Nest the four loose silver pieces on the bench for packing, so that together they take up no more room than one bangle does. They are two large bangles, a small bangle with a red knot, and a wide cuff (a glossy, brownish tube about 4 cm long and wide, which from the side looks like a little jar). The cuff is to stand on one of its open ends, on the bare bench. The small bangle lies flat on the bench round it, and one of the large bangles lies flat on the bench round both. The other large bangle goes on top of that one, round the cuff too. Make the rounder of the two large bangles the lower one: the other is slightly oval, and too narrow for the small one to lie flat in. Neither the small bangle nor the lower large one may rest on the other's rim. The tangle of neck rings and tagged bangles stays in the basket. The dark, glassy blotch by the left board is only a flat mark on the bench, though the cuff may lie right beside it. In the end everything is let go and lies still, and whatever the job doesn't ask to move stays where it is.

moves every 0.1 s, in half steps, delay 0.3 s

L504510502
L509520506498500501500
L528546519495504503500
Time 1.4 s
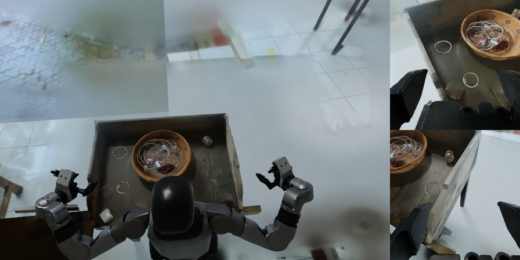C557 R572709340458559569586501551081e568699277 L399711332533558574592498461082e413704270

L544568528493506507500
L562590540489506508500e506528498
L572600547485506510500e503526508
L574610546482504510500
L569614540481500511500
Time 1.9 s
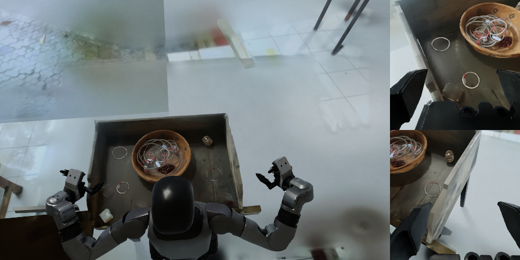C557 R572709340458559569586501551081e568699277 L405722336531562572592501460082e413709271

L546620517477492509500
L527622496475486505500
L508606487478486503500
L500586490485488506500
L497558495492492506500
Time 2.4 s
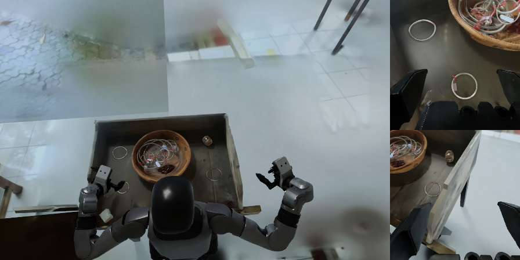C557 R572709340458559569586501551081e568699277 L418748343525574562593499464082e414716273

L498538501495496503500
L498516504
L498506504
hold
L497498502
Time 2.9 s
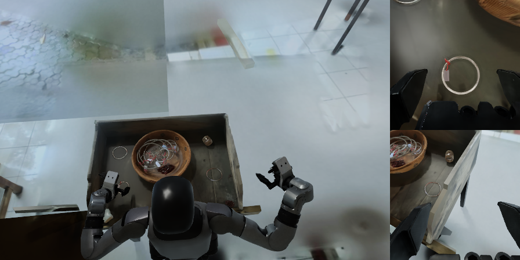C557 R572709340458559569586501551081e568699277 L418759342521579558595498469082e416720274

L498498504
L498496504
hold
hold
hold
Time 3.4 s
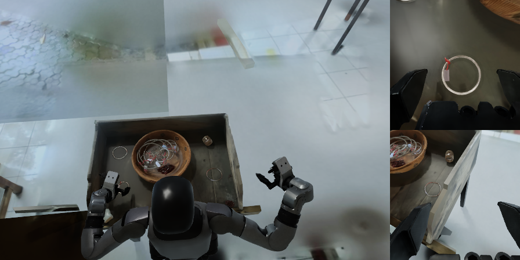C557 R572709340458559569586501551081e568699277 L418759342520579558595498469082e416720274

L500504500
L500510500
L502522499
L502528499
L502528499
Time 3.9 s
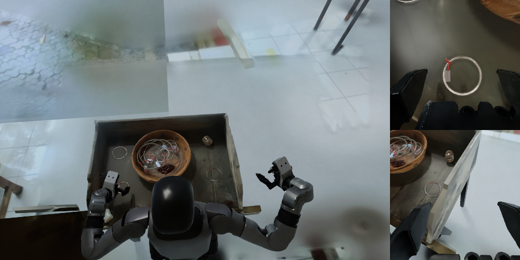C557 R572709340458559569586501551081e568699277 L418760342520579558595499469082e416720274

L503524501
L502518499
L502514499
L500508500
L500504500
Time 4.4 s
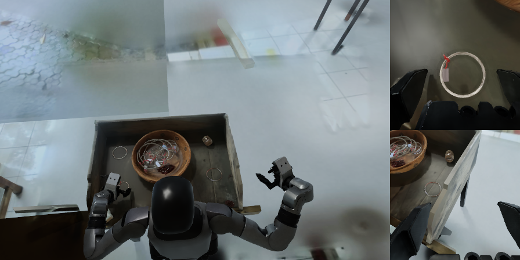C557 R572709340458559569586501551081e568699277 L418764342520579558595499469082e417722274

hold
hold
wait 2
L502500499500500500467
L502500499500500500467
L502500499500500500481
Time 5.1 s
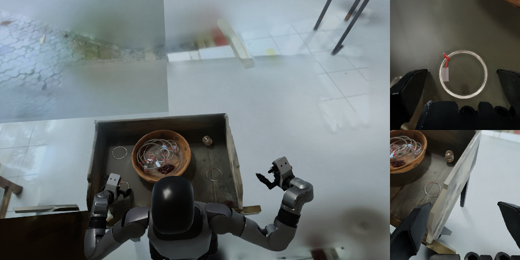C557 R572709340458559569586501551081e568699277 L418765342520579558595499469082e417722274

L502500499500500500494
L502500499500500500494
L502502499500500500494
L500502500500500500504
hold
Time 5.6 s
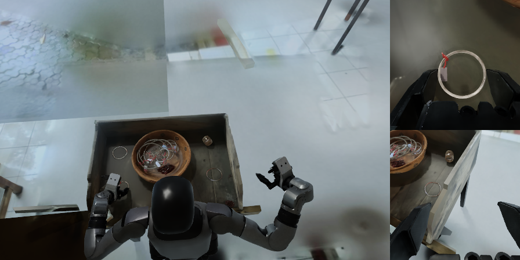C557 R572709340458559569586501551081e568699277 L418765342520579559595500469055e417722274

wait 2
L499496498
L499490498
L503482498500506500500
L506474498502510499500
L524468486501526494500
L538464478502538492500
L555466467504550492500
L563474461507558493500
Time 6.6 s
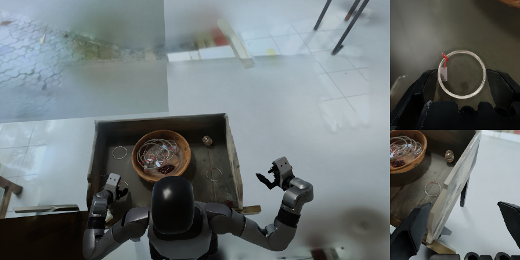C557 R572709340458559569586501551081e568699277 L419762340523579557593499463055e417720272

L568478455507562495500
L571480451508564497500
L568478448506562501500
L562476449506558505500
L551486457505548507500
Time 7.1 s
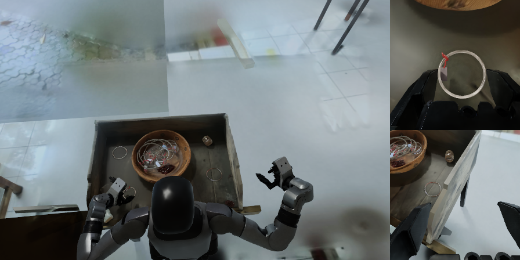C557 R572709340458559569586501551081e568699277 L432758331549576543570495429055e416713268

L541498464503538508500
L526508477502524506500
L517514483499514503500
L509510492500506500500
L505506494
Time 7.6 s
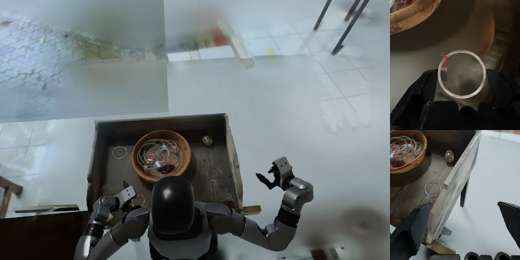C557 R572709340458559569586501551081e568699277 L442756322557578527543500410055e416710265

hold
hold
hold
L501508497
L501514497
